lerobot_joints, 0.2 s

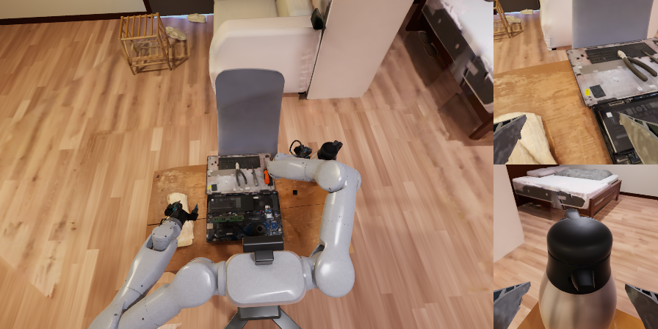R joints 20 -74 -56 -84 159 -46 -83, 542 -312 227, 40 -81 -43, -90 -44 1, 82. L joints 162 -30 -132 -132 -64 18 7, 358 309 165, 80 -19 -57, -23 -97 0, 83. Camera -90 40 1285, 50 -1 -87, -6 -100 -2
{"right_j1.pos": 19.9, "right_j2.pos": -73.6, "right_j3.pos": -55.8, "right_j4.pos": -84.2, "right_j5.pos": 159.0, "right_j6.pos": -45.6, "right_j7.pos": -82.7, "right_grip.pos": 100, "left_j1.pos": 161.9, "left_j2.pos": -30.2, "left_j3.pos": -131.7, "left_j4.pos": -132.0, "left_j5.pos": -64.1, "left_j6.pos": 17.7, "left_j7.pos": 6.5, "left_grip.pos": 100}

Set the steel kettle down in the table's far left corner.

{"right_j1.pos": 20.1, "right_j2.pos": -73.8, "right_j3.pos": -55.7, "right_j4.pos": -84.3, "right_j5.pos": 158.8, "right_j6.pos": -45.7, "right_j7.pos": -82.4, "right_grip.pos": 100, "left_j1.pos": 161.9, "left_j2.pos": -30.2, "left_j3.pos": -131.7, "left_j4.pos": -132.0, "left_j5.pos": -64.1, "left_j6.pos": 17.7, "left_j7.pos": 6.5, "left_grip.pos": 100}
